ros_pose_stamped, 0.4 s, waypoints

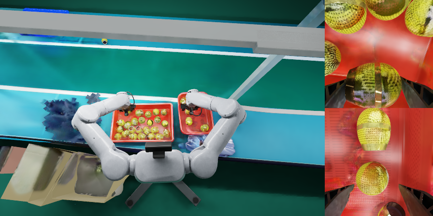R 404 -228 77, 0 1 -100, 0 100 1, 64. L 430 254 56, 6 4 -100, -13 99 3, 63. Camera -14 -18 1310, 34 0 -94, -3 -100 -1
right_pose: {position: {x: 0.4035, y: -0.2284, z: 0.0773}, orientation: {x: 0.000, y: 1.000, z: 0.007, w: 0.002}}
right_gripper: {position: 0.0641}
left_pose: {position: {x: 0.4299, y: 0.2537, z: 0.0564}, orientation: {x: -0.064, y: 0.997, z: 0.018, w: 0.029}}
left_gripper: {position: 0.0633}

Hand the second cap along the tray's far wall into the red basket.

right_pose: {position: {x: 0.3944, y: -0.1808, z: 0.1674}, orientation: {x: 0.002, y: 0.986, z: 0.150, w: 0.069}}
right_gripper: {position: 0.0647}
left_pose: {position: {x: 0.4199, y: 0.1576, z: 0.1447}, orientation: {x: -0.241, y: 0.963, z: -0.122, w: 0.000}}
left_gripper: {position: 0.0251}
